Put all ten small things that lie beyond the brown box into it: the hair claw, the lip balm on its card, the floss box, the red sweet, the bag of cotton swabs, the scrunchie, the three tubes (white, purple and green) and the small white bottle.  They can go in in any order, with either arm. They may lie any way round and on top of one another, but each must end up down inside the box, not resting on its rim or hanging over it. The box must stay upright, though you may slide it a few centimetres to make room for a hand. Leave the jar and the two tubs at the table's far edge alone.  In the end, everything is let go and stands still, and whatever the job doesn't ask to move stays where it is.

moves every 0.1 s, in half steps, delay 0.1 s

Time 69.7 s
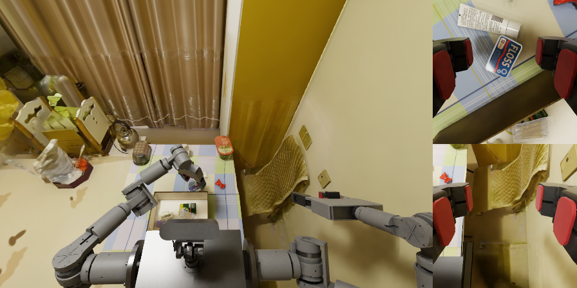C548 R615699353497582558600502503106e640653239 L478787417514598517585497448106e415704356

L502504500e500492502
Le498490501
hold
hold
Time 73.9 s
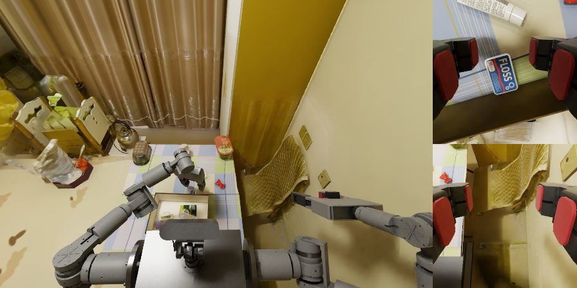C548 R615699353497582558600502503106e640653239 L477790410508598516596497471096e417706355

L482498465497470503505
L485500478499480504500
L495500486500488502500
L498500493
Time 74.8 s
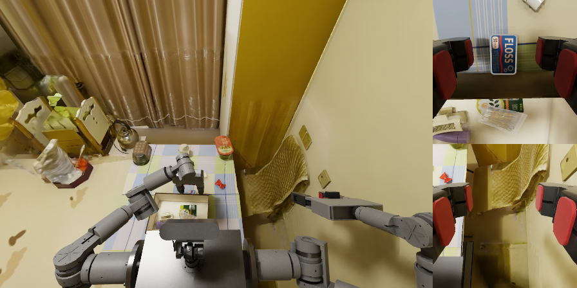C548 R615699353497582558600502503106e640653239 L473790403502599515600499492106e418710354

L500534500
L500538500
L500534500
L500528500498500500500
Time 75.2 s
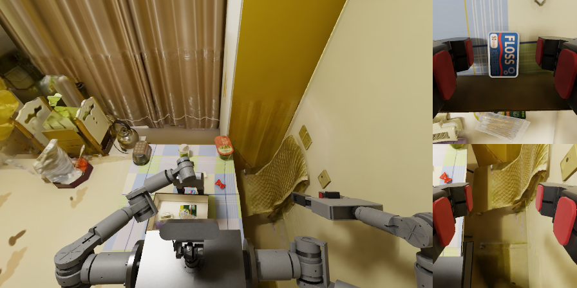C548 R615699353497582558600502503106e640653239 L473798403502599515600499492106e417714354

L500518500
L500508500
L500504500
hold
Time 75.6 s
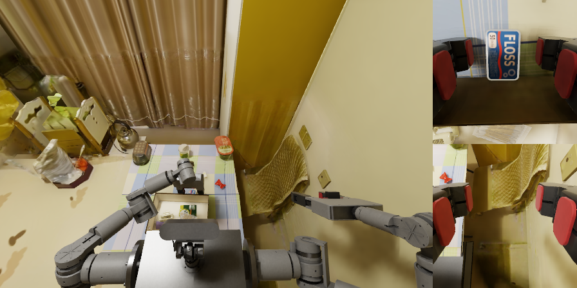C548 R615699353497582558600502503106e640653239 L473800402502599514600499492106e417715354

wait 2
L500500502500500500495
L500502502500500500495
L500502502500500500489
L500502502500500500489
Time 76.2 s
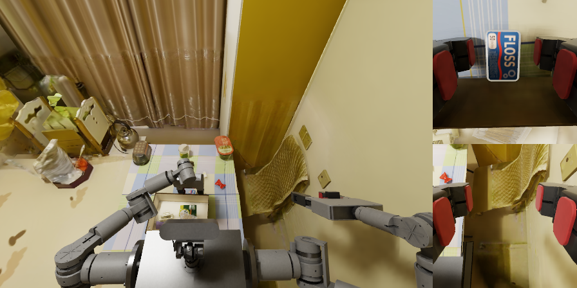C548 R615699353497582558600502503106e640653239 L473801403503599514600499492089e417715354

L500504502500500500489
L500504502500500500489
L500502500500500500489
L500500500500500500489
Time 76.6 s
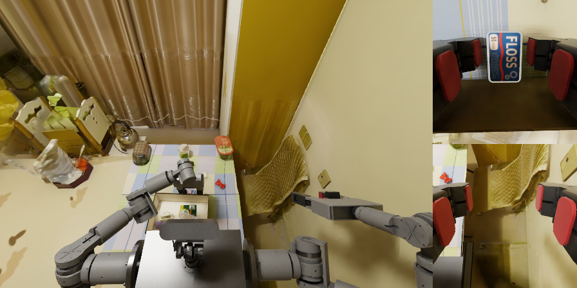C548 R615699353497582558600502503106e640653239 L473801403503599514600498492067e417715354

L500502500500500500489
L500502500500500500489
L500500500500500500489
L500500500500500500489
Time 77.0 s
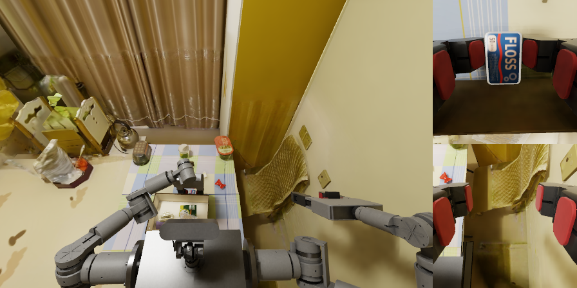C548 R615699353497582558600502503106e640653239 L473801403503599514600498492045e417716354

L500500500500500500495
L500500500500500500489
L500500500500500500489
L500500500500500500489
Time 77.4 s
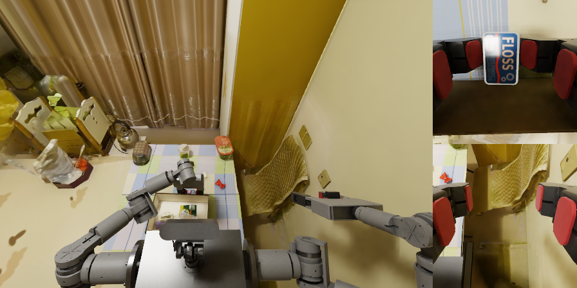C548 R615699353497582558600502503106e640653239 L473801403503599514600498492036e417716354

L500500500500500500495
L499494504504500501495
L499486506508500500495
L500444518506500499505
L499404531504500499500
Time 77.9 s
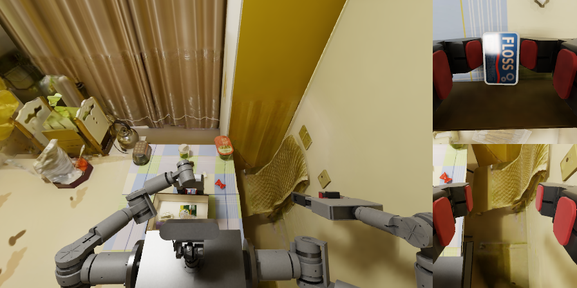C548 R615699353497582558600502503106e640653239 L472798404502599517600499493036e416714354

L501374523510500494500
L501358506515500491500
L493370471510500492500
L485382443508500494500
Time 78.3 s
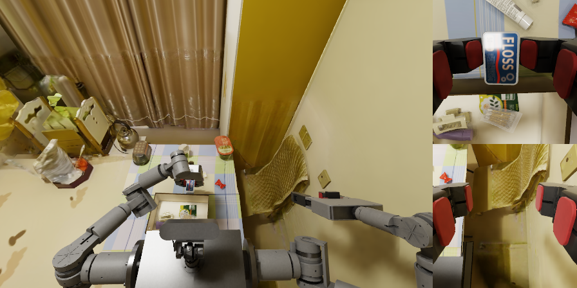C548 R615699353497582558600502503106e640653239 L473773406507597524600495492036e415705356

L474436405498502501500
L463488374488502507500e489494503
L470546386486502507500e474524506
L474590405486502507500
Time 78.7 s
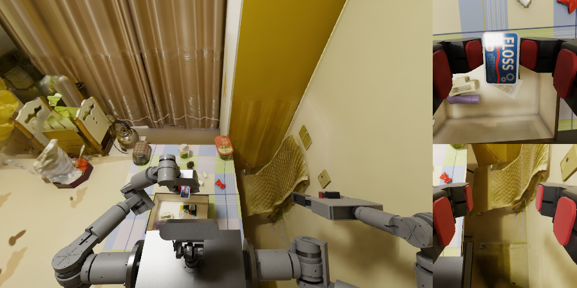C548 R615699353497582558600502503106e640653239 L468762386507597521600495491036e414703357

L483610436490500506500
L491616461493500504500e470566495
L496598476493500502500e470548495
L495580480495500503500
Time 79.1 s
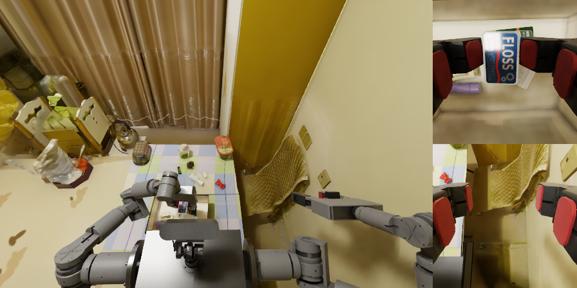C548 R615699353497582558600502503106e640653239 L465784373502599514600499491036e409716356

L495550486
L499528494498500501500
L499514496
hold
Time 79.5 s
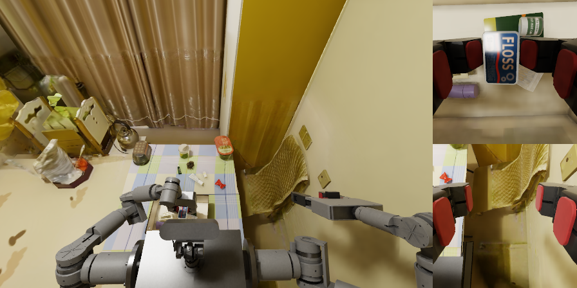C548 R615699353497582558600502503106e640653239 L464794371501599512600500491036e407722355

hold
hold
L502500500500500500540
L500498500500500500540
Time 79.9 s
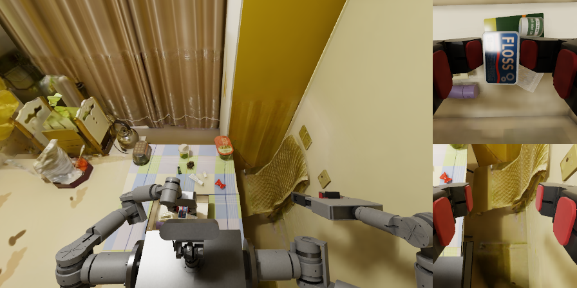C548 R615699353497582558600502503106e640653239 L464794371501599512600500491041e407722355

L500496500500500500540
L500494500500500500537
L501480504500502500524
L502468509
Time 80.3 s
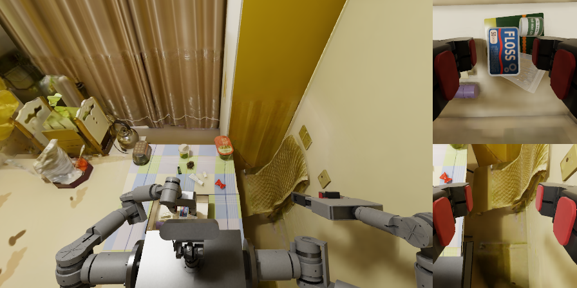C548 R615699353497582558600502503106e640653239 L464793371501599512600500491106e407719355

L508432518501506496500
L510400527503512497500
L516386545503518495500
L522380561506524493500
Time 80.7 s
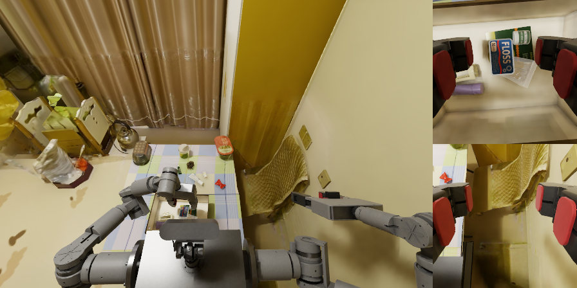C548 R615699353497582558600502503106e640653239 L466777376504599513599498484106e408711357

L535426593511536490500
L547474621512546486500
L547516627514548485500
L545540626517546488500
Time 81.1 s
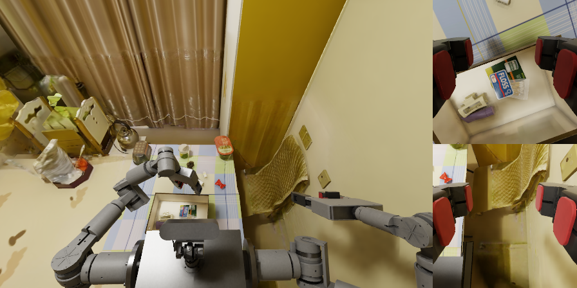C548 R615699353497582558600502503106e640653239 L475766401519597518587492452106e405700359

L544556622517544488500
L543566618519544488500
L542562607519540488500e499536496
L537558602519536490500e507526496
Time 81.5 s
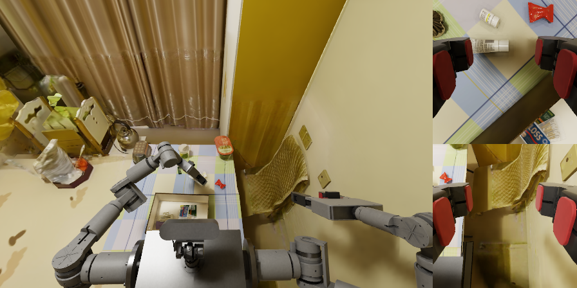C548 R615699353497582558600502503106e640653239 L482777423531592522569494428106e401704359

L529548581518530494500
L525538564516524494500
L517524541509516496500
L512512526505510497500
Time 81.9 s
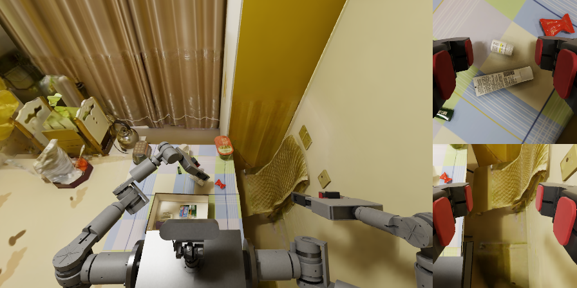C548 R615699353497582558600502503106e640653239 L488787439540588525552501415106e403708358

L506510508
hold
hold
hold
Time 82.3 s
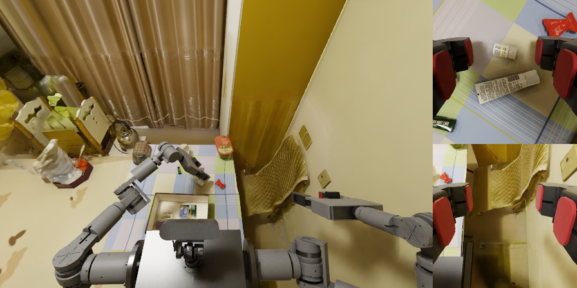C548 R615699353497582558600502503106e640653239 L489789441542587525549501413106e405708358

hold
L504514501
L507526504
L511532507
L511542505500500498500
L509536504e499516498
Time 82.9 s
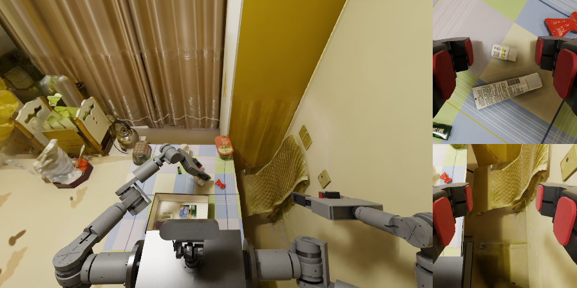C548 R615699353497582558600502503106e640653239 L491794442543587525550501413106e406709358

L507528504
L503518503
L502512500
L502504500
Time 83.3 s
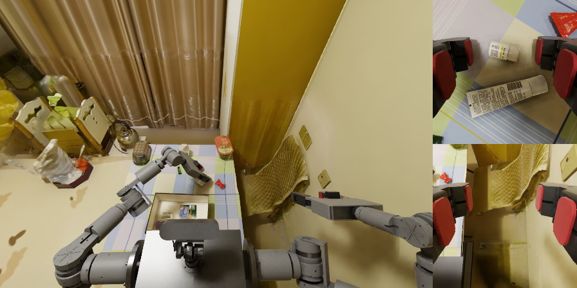C548 R615699353497582558600502503106e640653239 L492799442543587525550501413106e407711357

hold
hold
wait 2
L500502500500500500495
L500502500500500500495
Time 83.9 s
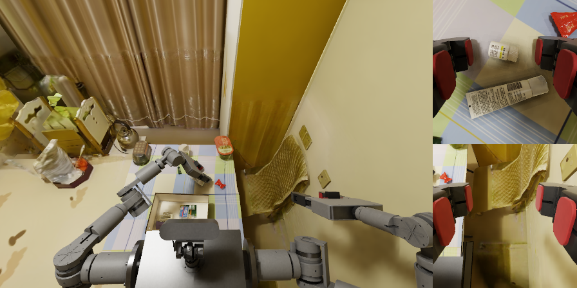C548 R615699353497582558600502503106e640653239 L492800442543587525550501413096e407711357

L500502500500500500491
L500502500500500500491
L500502500500500500491
L502502500500500500491
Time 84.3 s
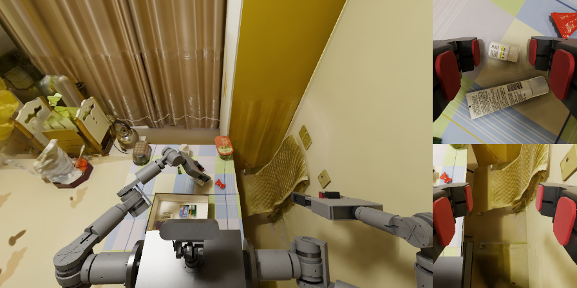C548 R615699353497582558600502503106e640653239 L492800442543587525550501413078e407711357

L502502500500500500491
L500502500500500500491
L500502502500500500491
L501502502500500500491
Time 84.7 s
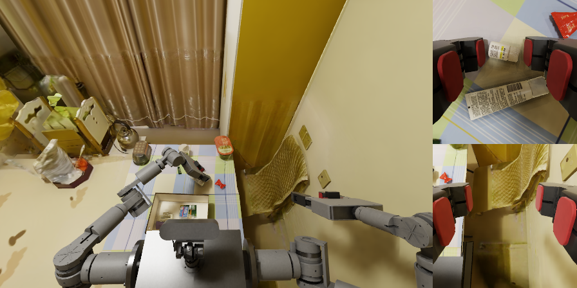C548 R615699353497582558600502503106e640653239 L492801443543587525550501413055e408711357

L502500500500500500491
L502500500500500500491
L500502500500500500491
L500502500500500500491
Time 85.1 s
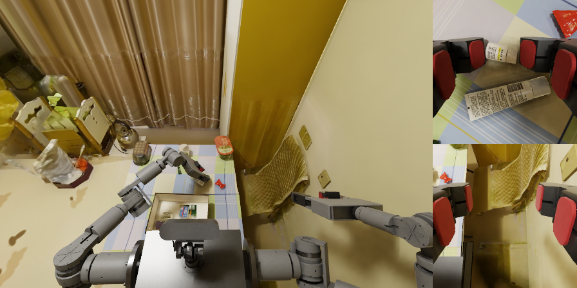C548 R615699353497582558600502503106e640653239 L492801442543587525550501413041e408711357

L500502500500498500491
L500500500500500500491
L498502500500500500491
L500500500500500500492
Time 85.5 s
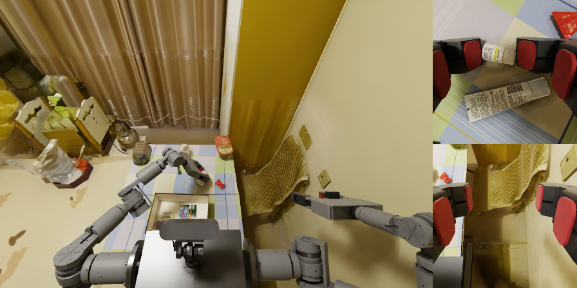C548 R615699353497582558600502503106e640653239 L492801443543587525550501413027e408711357

L500498502500500500495
L500498500500500500495
L500500500500500500505
hold
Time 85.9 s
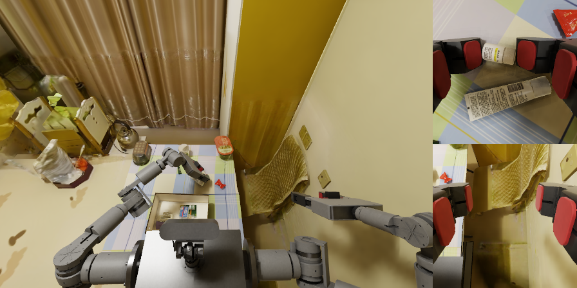C548 R615699353497582558600502503106e640653239 L492802443543587525550501413027e408711357

L499484498500498500500
L497470495498494500500
L493440488497488497500
L490410483495484495500
L488386472493480494500
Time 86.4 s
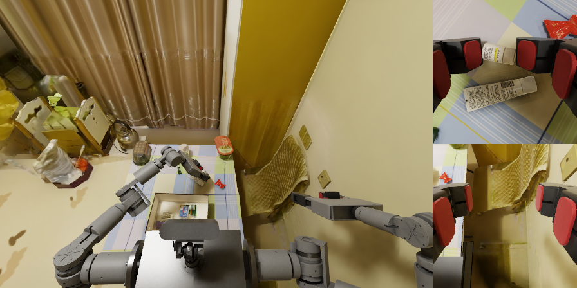C548 R615699353497582558600502503106e640653239 L492792440543587526555498416027e405710358

L481378467491476496500
L468390447486474499500
L459404424481474502500
L452432404480474507500
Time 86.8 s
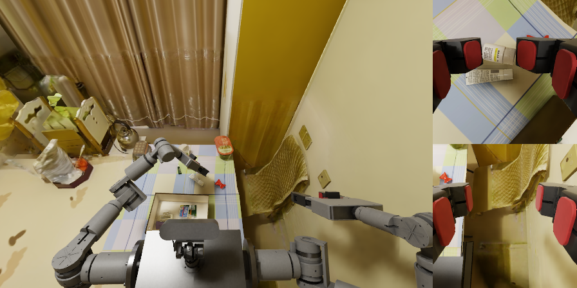C548 R615699353497582558600502503106e640653239 L487768431540588526569490428027e400703359

L443464389478476513500
L440484384478480515500
L441496380477482517500
L439500380479480518500
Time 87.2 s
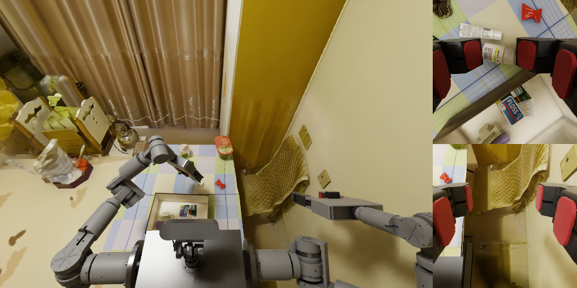C548 R615699353497582558600502503106e640653239 L474761404526595515583486446027e400697359

L439500380481480518500e519512498
L441512380482480516500e517522498
L440524382482478516500
L445544388484478517500
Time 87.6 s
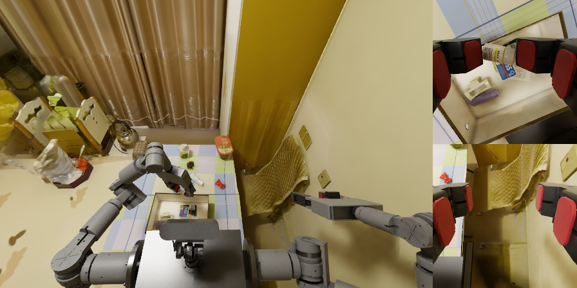C548 R615699353497582558600502503106e640653239 L463761382515599507591489459027e402700359

L445560396486476517500
L451578406488476514500e471544499
L456594413491478512500e459548498
L465590425491480510500
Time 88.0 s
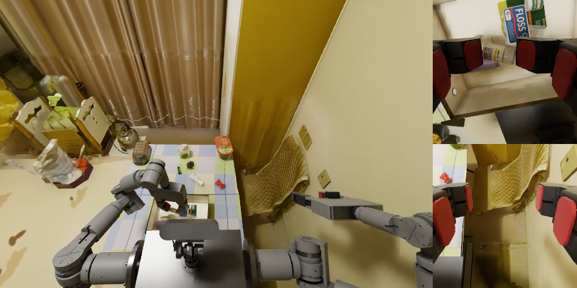C548 R615699353497582558600502503106e640653239 L453775361503600499597497477027e400709358

L466584436493480511500
L475568451494484509500
L479554460496488507500
L486536474499492504500
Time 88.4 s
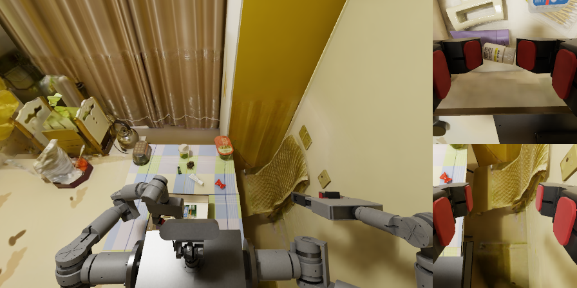C548 R615699353497582558600502503106e640653239 L447792347496600493599503489027e396721356

L492522484498496501500
L496510493
hold
hold
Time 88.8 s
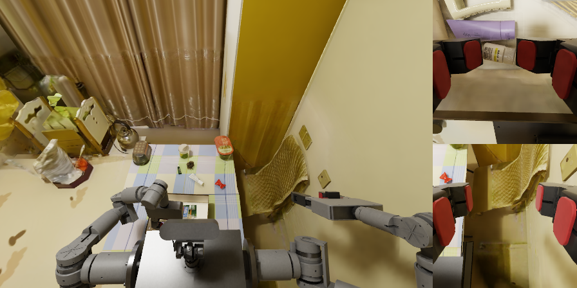C548 R615699353497582558600502503106e640653239 L445796345495600492600504492027e395724355

hold
L500500500500498500540
L500498500500498500540
L500496500500500500540
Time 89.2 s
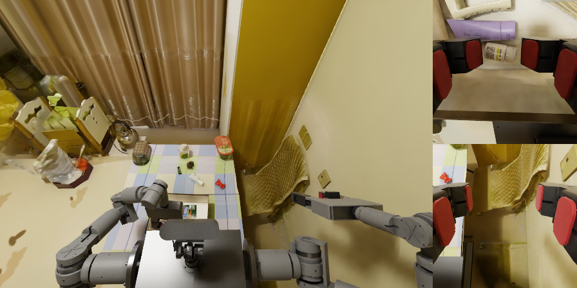C548 R615699353497582558600502503106e640653239 L445796345495600492600504492050e395724355

L500494500500500500540
L502480509502502500533
L502468515502502499513
L506436534505504497500
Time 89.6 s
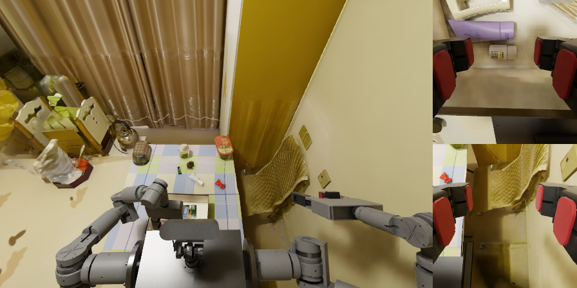C548 R615699353497582558600502503106e640653239 L445793345496600493600504492106e396721356

L508408551507508498500
L511398573511510497500
L515396590514510495500e501404513
L517416613516510494500e496418507
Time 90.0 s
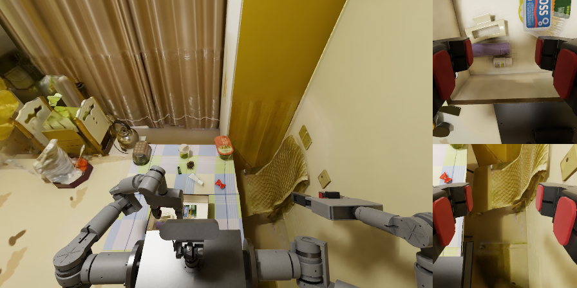C548 R615699353497582558600502503106e640653239 L448772361498600500599502486106e398706359

L520438628518510494500
L522468637520508493500
L521490639518508492500
L523500642520508493500
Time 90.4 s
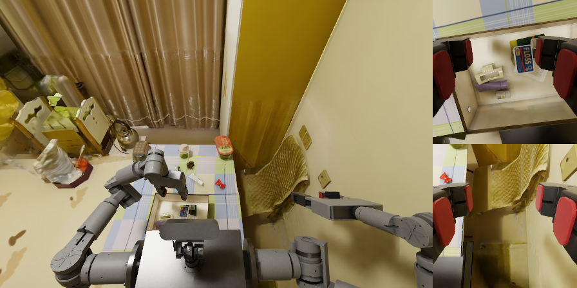C548 R615699353497582558600502503106e640653239 L453763389504599514598499478106e398697360

L522508644522508493500e513522499
L523522640520508495500e517538498
L519532639520508495500
L520544637522508495500
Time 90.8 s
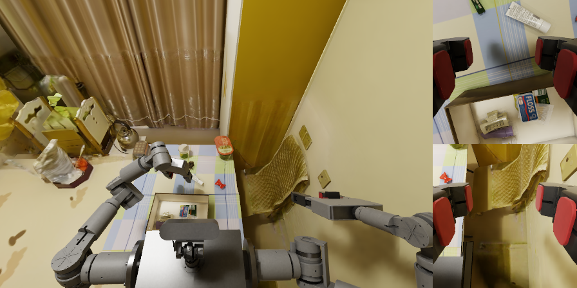C548 R615699353497582558600502503106e640653239 L456766416509596527596499473106e398700360

L521552633522508495500
L519552622520506495500e510546494
L520550612517506496500e516544494
L512544592515506498500
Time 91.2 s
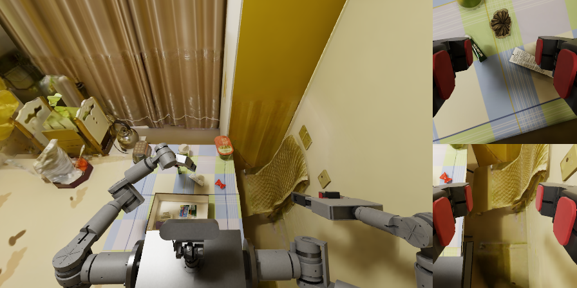C548 R615699353497582558600502503106e640653239 L460777443514590540595500467106e398707359

L513536571513506497500
L509524548509504498500
L505512528
L503504513
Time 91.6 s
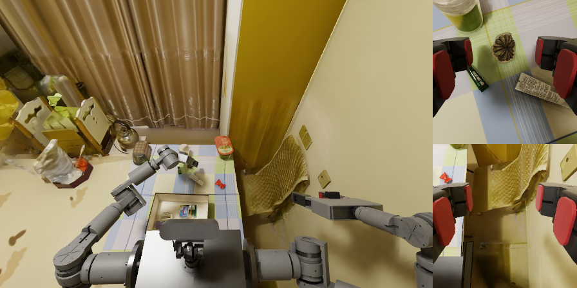C548 R615699353497582558600502503106e640653239 L462784456517587547593501464106e399711358

L503500503
Le502508499
hold
hold
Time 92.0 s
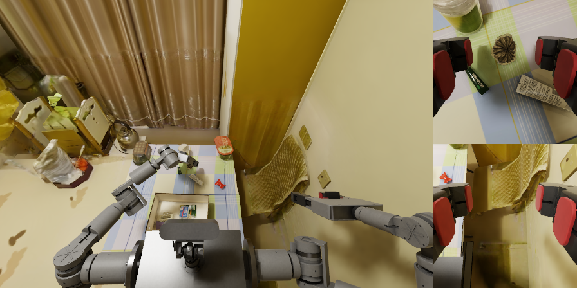C548 R615699353497582558600502503106e640653239 L463784458517587547593501464106e401711358

hold
hold
L502512500
L503524503
L505538505
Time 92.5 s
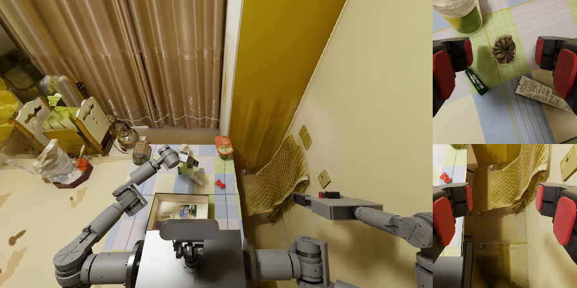C548 R615699353497582558600502503106e640653239 L463786458517587547593501464106e401712358

L506548508
L506544508
L504538507
L504530507
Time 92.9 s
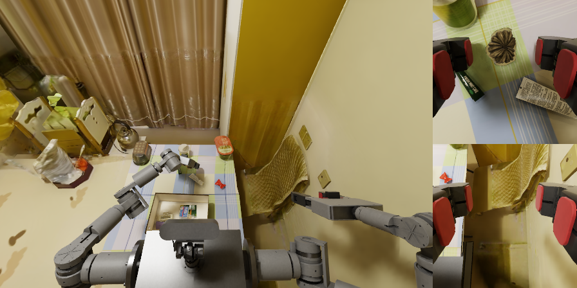C548 R615699353497582558600502503106e640653239 L464795459517587547593501464106e402715357

L504522507
L503514505
L501508502
hold
